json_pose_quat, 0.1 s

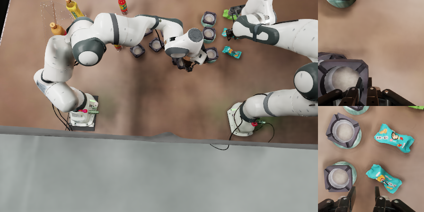R 432 -400 182, 0 0 -100, 25 -97 0, 36. L 251 -125 127, -2 -1 -100, -95 -32 2, 12. Camera -202 12 1210, 18 1 -98, 6 -100 0
{"right": {"position": [0.432, -0.400, 0.182], "rotation": [0.001, 0.992, 0.126, -0.001], "gripper": 0.036}, "left": {"position": [0.251, -0.125, 0.127], "rotation": [0.008, 0.813, -0.582, -0.004], "gripper": 0.012}}

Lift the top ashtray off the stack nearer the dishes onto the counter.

{"right": {"rotation": [0.001, 0.992, 0.127, -0.001], "gripper": 0.035}, "left": {"position": [0.197, -0.171, 0.082], "rotation": [0.004, 0.811, -0.585, 0.001], "gripper": 0.000}}
